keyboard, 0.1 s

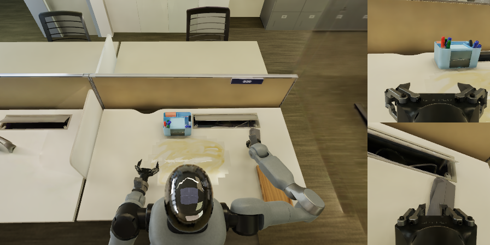R 478 1309 762, 19 71 68, 94 -34 9, 30. L -201 1259 587, 13 31 94, 99 -3 -13, 102. Camera 1351, 1 82 57, 100 -1 0

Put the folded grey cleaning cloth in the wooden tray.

R> a1 r2 s4 k2 q2
